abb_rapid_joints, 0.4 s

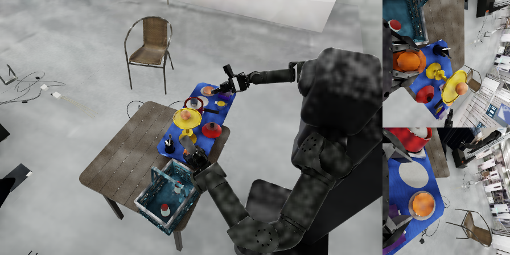R joints -11 -56 27 -92 -85 14 -27, 562 -403 208, 83 -6 -56, -23 -95 -23, 107. L joints -29 62 -40 -113 88 41 11, 485 166 280, 54 -56 -63, -50 -81 30, 46. Camera 228 750 1192, 26 -60 -75, -92 -39 0
T_ROB_R: MoveAbsJ [-11.5,-55.9,26.8,-92.0,-84.6,14.3,-27.2], vmax, fine, tool0;
T_ROB_R: g_MoveTo 106.6;
T_ROB_L: MoveAbsJ [-29.1,61.6,-40.0,-113.3,88.4,41.4,10.7], vmax, fine, tool0;
T_ROB_L: g_MoveTo 46.1;

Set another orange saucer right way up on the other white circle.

T_ROB_R: MoveAbsJ [-3.0,-56.7,23.5,-98.0,-87.1,6.2,-25.1], vmax, fine, tool0;
T_ROB_R: g_MoveTo 106.5;
T_ROB_L: MoveAbsJ [-22.8,63.5,-35.5,-119.8,88.5,36.0,7.1], vmax, fine, tool0;
T_ROB_L: g_MoveTo 0.0;
